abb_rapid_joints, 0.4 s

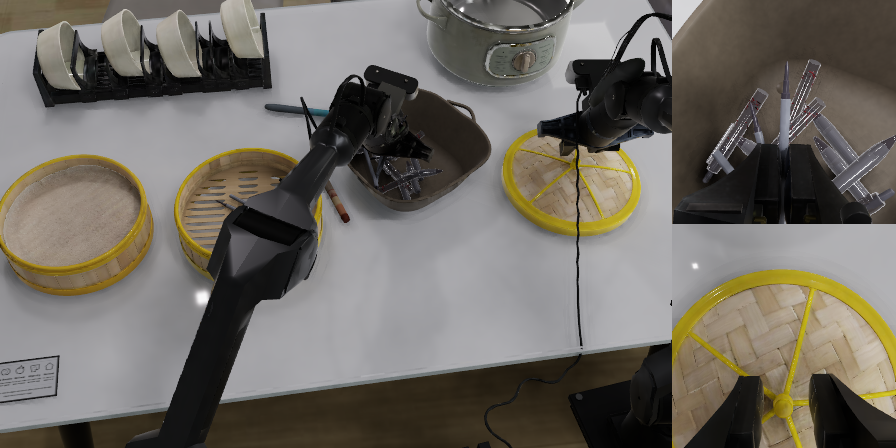R joints -11 106 -70 0 27 5, 431 -354 74, 44 -6 -90, -15 -99 -1, 24. L joints -38 151 -139 2 52 -2, 501 -74 55, 43 -32 -85, -62 -79 -2, 1. Camera -298 165 966, 59 -12 -80, -18 -98 1
T_ROB_R: MoveAbsJ [-10.9,106.5,-70.1,0.0,26.9,4.7], vmax, fine, tool0;
T_ROB_R: g_MoveTo 23.6;
T_ROB_L: MoveAbsJ [-37.9,151.1,-138.7,1.7,52.5,-2.0], vmax, fine, tool0;
T_ROB_L: g_MoveTo 1.4;

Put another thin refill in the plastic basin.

T_ROB_R: g_MoveTo 23.8;
T_ROB_L: MoveAbsJ [-37.9,151.4,-139.3,1.7,53.0,-2.0], vmax, fine, tool0;
T_ROB_L: g_MoveTo 16.6;
